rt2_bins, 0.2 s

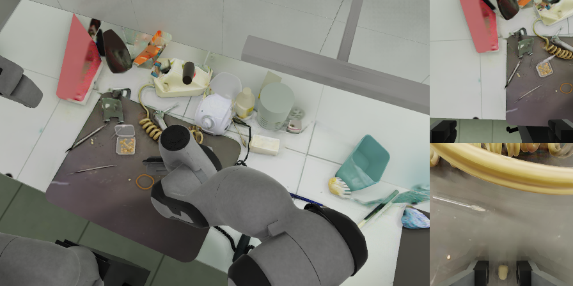R 375 179 15, 0 1 -100, 41 -91 -1, 24. L 308 553 337, 4 0 -100, 4 -100 0, 78. Camera 112 -33 1105, 33 14 -93, 39 -92 0

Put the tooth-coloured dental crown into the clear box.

0 128 128 128 128 128 128 177 128 128 128 128 128 128 0
